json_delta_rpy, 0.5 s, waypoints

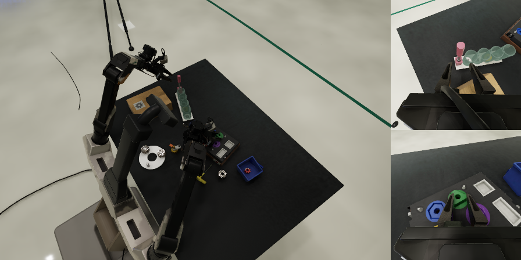R 490 -36 52, 88 -24 -40, -27 -96 -2, 31. L 459 404 160, 68 -42 -60, -50 -86 3, 44. Camera 47 -473 1038, 30 46 -84, 83 -56 -1

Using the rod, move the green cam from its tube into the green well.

{"right": {"position": {"x": -1.3, "y": 0.3, "z": -3.5}, "rotation": {"roll": -0.1, "pitch": 0.7, "yaw": 0.0}, "grip": 0.46}, "left": {"position": {"x": -45.1, "y": -38.4, "z": -6.2}, "rotation": {"roll": 0.9, "pitch": -0.4, "yaw": -6.0}, "grip": 0.34}}
